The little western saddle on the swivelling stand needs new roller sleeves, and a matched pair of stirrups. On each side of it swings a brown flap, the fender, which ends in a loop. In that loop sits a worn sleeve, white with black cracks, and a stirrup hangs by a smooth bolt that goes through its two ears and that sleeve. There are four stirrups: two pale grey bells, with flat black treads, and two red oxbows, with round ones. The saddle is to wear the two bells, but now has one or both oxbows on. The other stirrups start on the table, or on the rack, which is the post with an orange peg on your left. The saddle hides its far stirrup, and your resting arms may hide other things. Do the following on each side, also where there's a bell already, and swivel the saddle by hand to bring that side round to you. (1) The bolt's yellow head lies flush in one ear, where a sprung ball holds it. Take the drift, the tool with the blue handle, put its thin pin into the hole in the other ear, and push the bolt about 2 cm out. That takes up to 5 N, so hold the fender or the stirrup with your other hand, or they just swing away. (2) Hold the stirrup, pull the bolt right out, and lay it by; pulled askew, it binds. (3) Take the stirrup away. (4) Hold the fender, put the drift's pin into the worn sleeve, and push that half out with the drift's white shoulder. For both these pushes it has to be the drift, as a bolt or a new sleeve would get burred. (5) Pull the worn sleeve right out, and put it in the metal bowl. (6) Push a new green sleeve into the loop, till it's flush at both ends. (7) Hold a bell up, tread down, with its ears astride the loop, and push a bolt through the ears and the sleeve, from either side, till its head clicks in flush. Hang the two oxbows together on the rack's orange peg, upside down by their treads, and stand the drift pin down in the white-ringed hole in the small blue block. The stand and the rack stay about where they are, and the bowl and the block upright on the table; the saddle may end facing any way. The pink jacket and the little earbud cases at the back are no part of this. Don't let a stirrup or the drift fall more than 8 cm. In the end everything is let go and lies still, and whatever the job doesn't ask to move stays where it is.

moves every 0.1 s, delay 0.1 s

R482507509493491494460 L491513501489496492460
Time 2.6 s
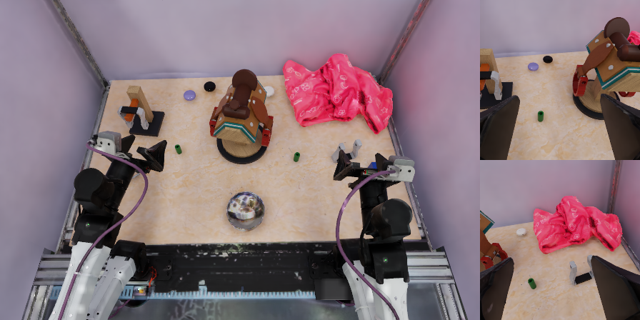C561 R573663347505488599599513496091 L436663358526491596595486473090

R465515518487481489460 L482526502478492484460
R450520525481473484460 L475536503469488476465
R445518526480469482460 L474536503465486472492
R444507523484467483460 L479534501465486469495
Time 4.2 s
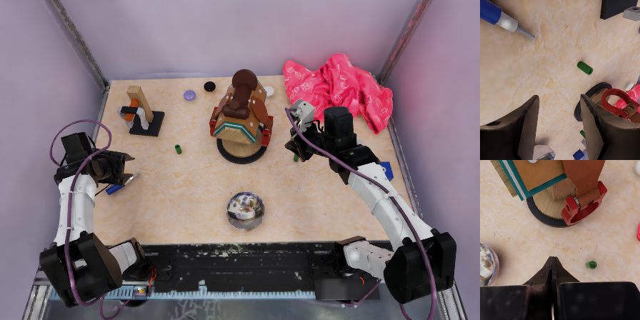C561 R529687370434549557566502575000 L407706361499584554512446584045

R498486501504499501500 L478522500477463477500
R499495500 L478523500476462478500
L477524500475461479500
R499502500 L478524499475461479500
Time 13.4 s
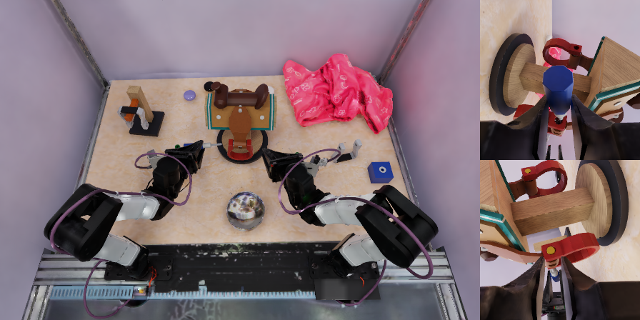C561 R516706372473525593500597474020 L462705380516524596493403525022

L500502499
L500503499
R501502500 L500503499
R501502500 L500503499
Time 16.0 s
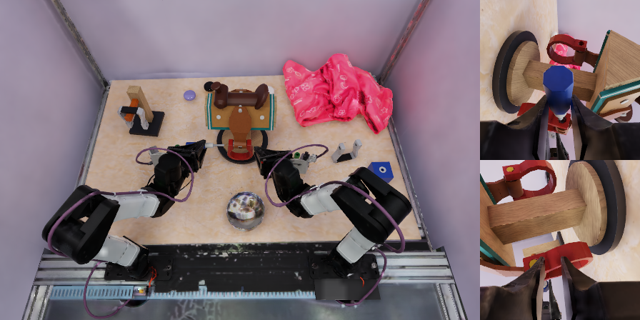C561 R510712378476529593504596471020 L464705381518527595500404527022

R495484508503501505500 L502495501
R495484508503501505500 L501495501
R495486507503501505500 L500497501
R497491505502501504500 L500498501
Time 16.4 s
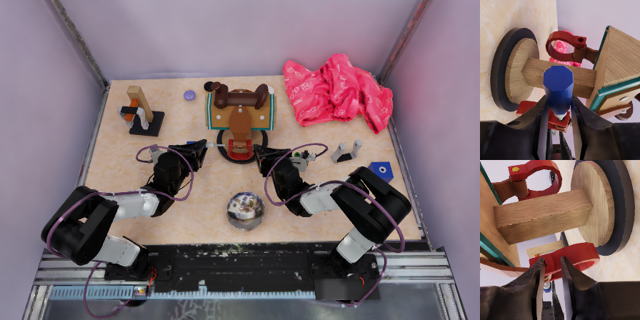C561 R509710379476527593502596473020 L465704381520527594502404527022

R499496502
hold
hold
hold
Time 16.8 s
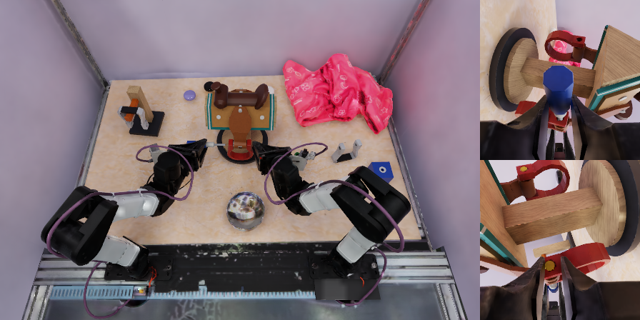C561 R509708380476525594498597474020 L465704381521526594502404527022

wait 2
R500500500 L504501503
R499499500 L509502505500501501490
L509503505
L507506502
L504509499
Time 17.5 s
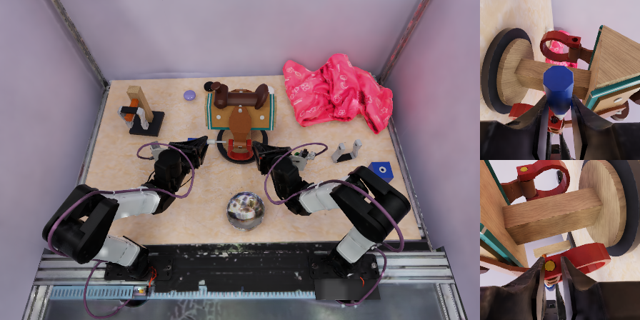C561 R509708380476525594498597474020 L466703382521525594502403525022

L504508498
L504508498
L503508498
L503507499
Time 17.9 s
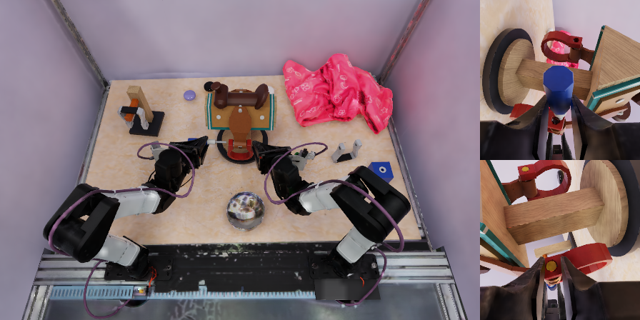C561 R509708380476524594498597475020 L466704382521526594502404526022

L503504499
L502501499
L501498499
L499497500
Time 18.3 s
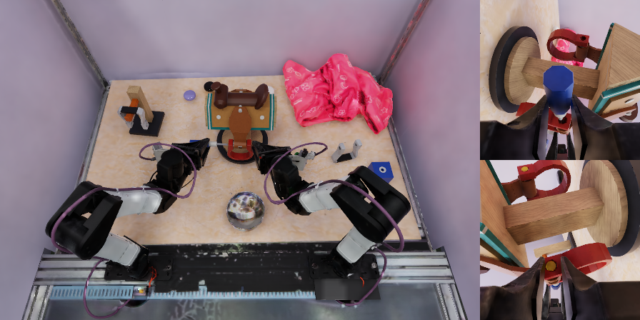C561 R508708380476525594498597474020 L467705382522528594503404527022

L499498500
L499498500
hold
hold
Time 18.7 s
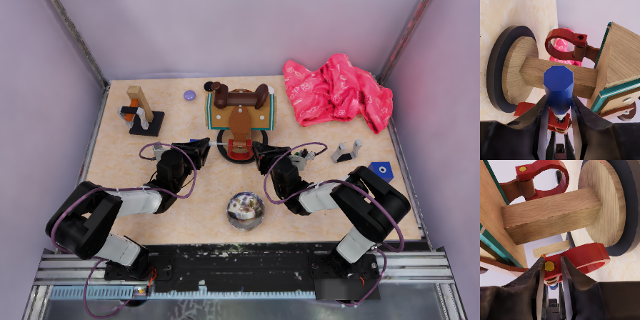C561 R508708380476525594499596474020 L467704382522527594503404527022

hold
L502500499
L506500499
L509500498
L510500499
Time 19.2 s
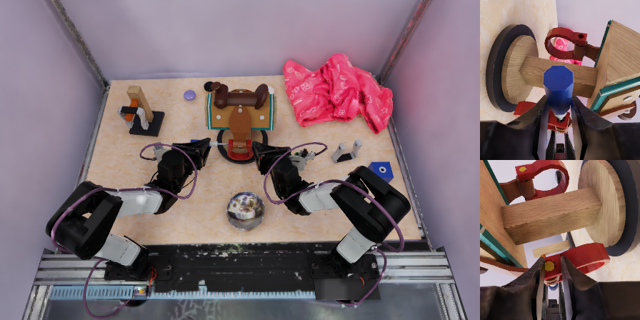C561 R508708380476525594499596474020 L468704382522526594503404526022

L507500501
L505500502
L504500503
L503500503
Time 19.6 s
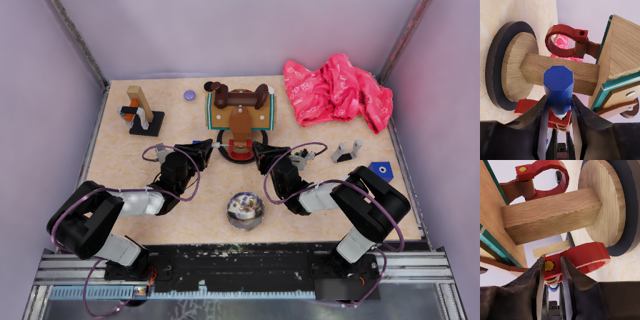C561 R509708380476525594499596474020 L469705381521526594504404526022

R497499498500498500500 L506499501
R494499497500496501500 L509499499
R491500495500495501500 L510499496
R488500493499493501500 L510499495
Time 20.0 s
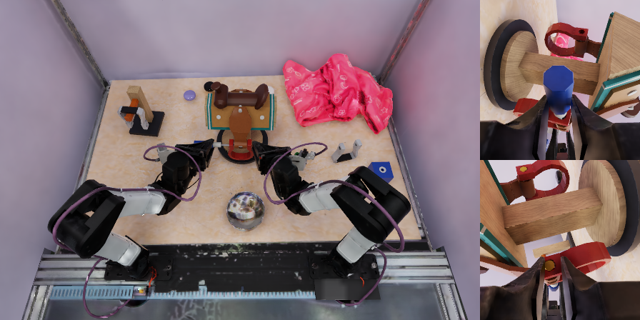C561 R509708380476525594499596474020 L470705381520526595504403526022

R485500492499491501500 L512499494
R483500490499490501500 L515499492499502498490
R483500490499490502500 L514500493499503497490
R483500491499490502500 L514500494498504497490
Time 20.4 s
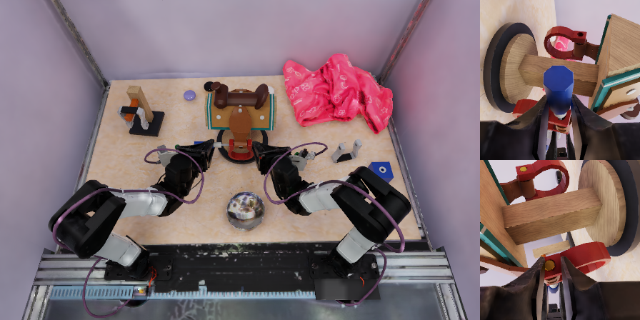C561 R509708380476525594499596474020 L471704380515525596504403525022

R483500491499491502500 L514500494498505497490
R483500491499491502500 L514500494498506497490
R486500493499492501500 L514501497498506498490
R489500495500494501500 L514501500498507498490
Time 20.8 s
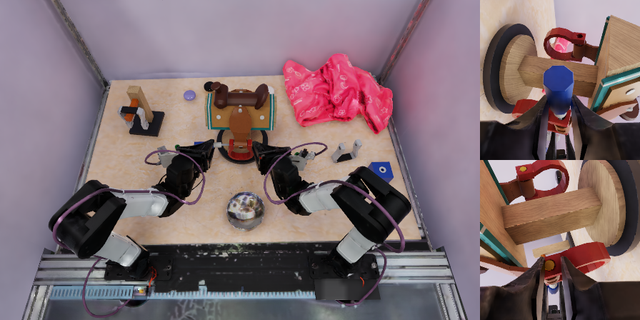C561 R509708380476525594499596474020 L471704380514525596503403525022

R492500497500496501500 L514501502498506498490
R494500498500497501500 L513501504499506498490
R501500502500501500500 L507502503499504499490
R506500506501503500500 L503502502
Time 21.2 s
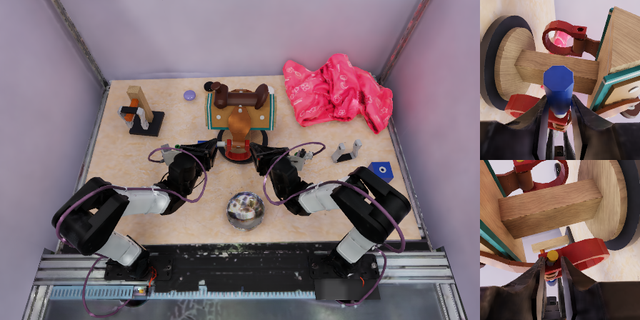C561 R507708379473525593499596473020 L474704381519525595503403525022

R506500505501503500500
R505500505
R505500505
R505500505
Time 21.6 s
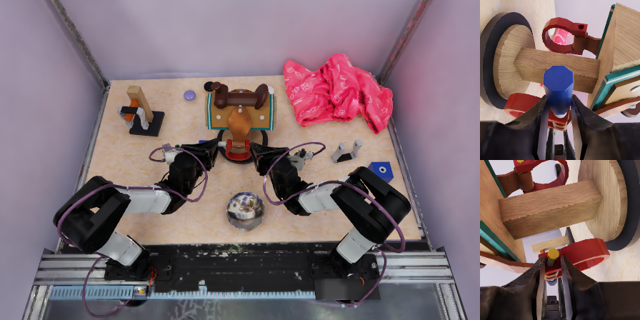C561 R507708379473525593499596473020 L474704381520525595503403525022

R505500505
R505500505
R504500505
R503500504
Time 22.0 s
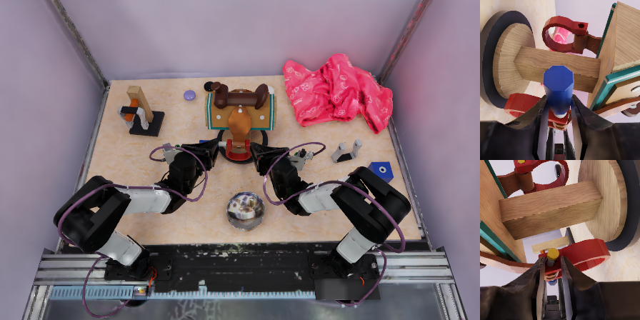C561 R507708379473525593499596474020 L475704381521526594502403526022

R502500503
R502502502
R502502501
R502502501
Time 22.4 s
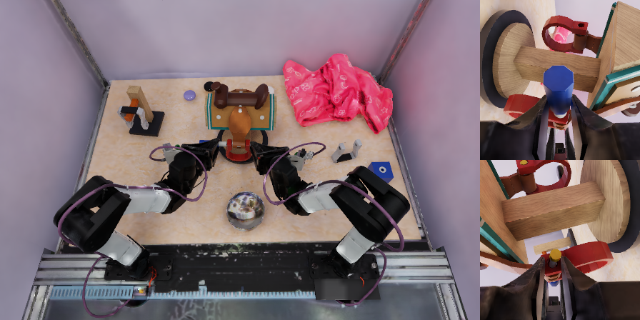C561 R507707380474524593498597474020 L475704381521526594502403526022

R502502501
R502502500
R501502500
hold
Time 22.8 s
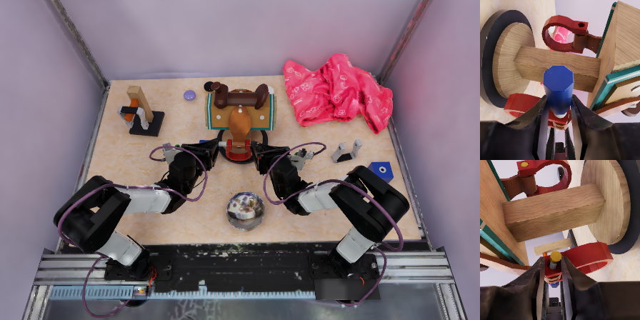C561 R507707380474524594498597475020 L475704381521526594502403526022

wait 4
R501502499499500499507 L497499501500500502490
R501503499499500499508 L495498503500499504490
R502504499499500499506 L495498503500499504490
R502505499 L495498503500499504490
R503505500 L495498502500499504490
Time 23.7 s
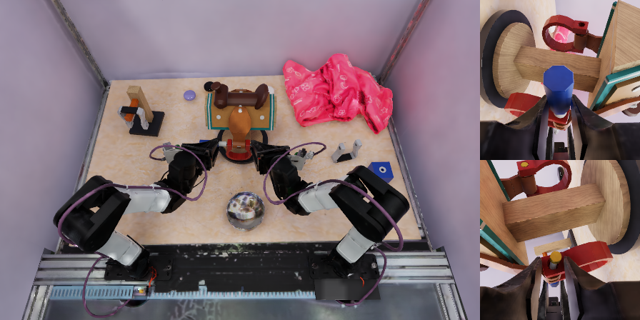C561 R507707380474524594498597475027 L475704382522526594503403526022

R504505502 L494498502500498503490
R504504501 L494498502500498503490
R502503500 L494498502500498503490
R499503498500499500472 L491498501500498503490
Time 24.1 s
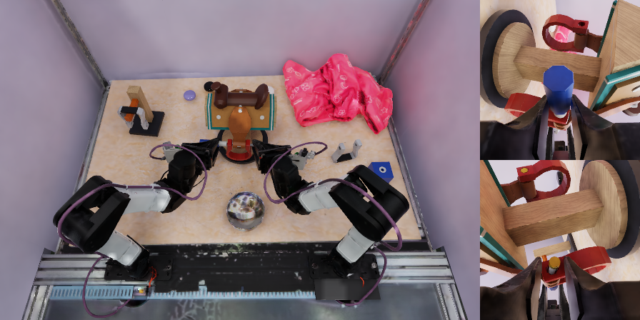C561 R509708381476524594498597474027 L475704382522526594505404526022

R498503497499498500472 L489498501
R499502498500498500483 L487499501
R499502497499498500489 L487500501
R499502497499499500489 L486500500
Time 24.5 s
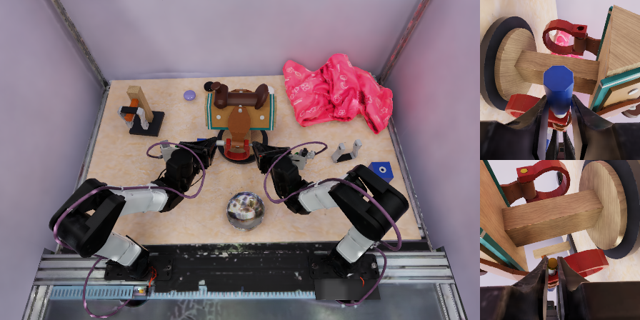C561 R509708381476525594499597474011 L472703382521527594507404526022

R499502498500499500489 L485501499
R499502498 L487502499
R499502498 L489502498
R499502498 L492503498
